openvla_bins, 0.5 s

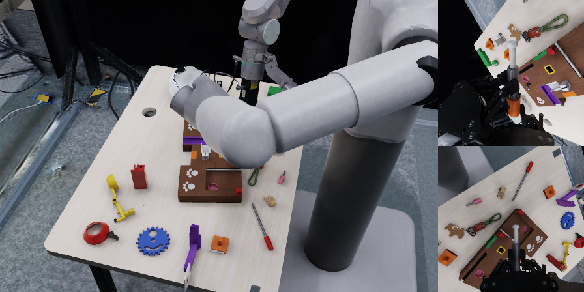R 66 -50 1149, -10 89 45, -69 26 -68, 15. L 12 -81 1179, 27 0 96, -59 79 16, 22. Camera 984, 0 -69 -72

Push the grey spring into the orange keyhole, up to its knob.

128 128 128 128 128 128 109 129 128 128 128 128 128 0
